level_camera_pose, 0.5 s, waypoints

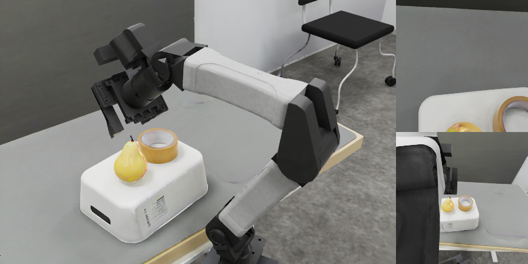R -143 506 776, -50 67 56, 75 0 67, 74. Camera 743, 0 55 83, 100 0 0
R464626444450567556575500567074

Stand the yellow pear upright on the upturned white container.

R467620442450566557575500566074
